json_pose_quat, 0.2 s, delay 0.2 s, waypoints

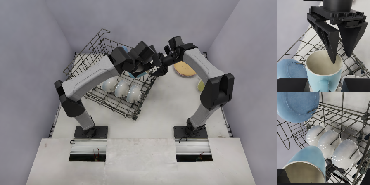R 279 -51 249, 2 80 -60, -35 -55 -75, 44. L 259 26 297, 61 -28 -74, -77 -42 -48, 12. Camera -191 10 855, 49 0 -87, 0 -100 0
{"right": {"position": [0.279, -0.051, 0.249], "rotation": [0.443, -0.879, 0.165, 0.070], "gripper": 0.044}, "left": {"position": [0.259, 0.026, 0.297], "rotation": [0.065, -0.766, 0.532, -0.354], "gripper": 0.012}}

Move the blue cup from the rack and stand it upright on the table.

{"right": {"position": [0.282, -0.035, 0.235], "rotation": [0.445, -0.876, 0.170, 0.077]}, "left": {"rotation": [0.063, -0.765, 0.530, -0.359], "gripper": 0.000}}
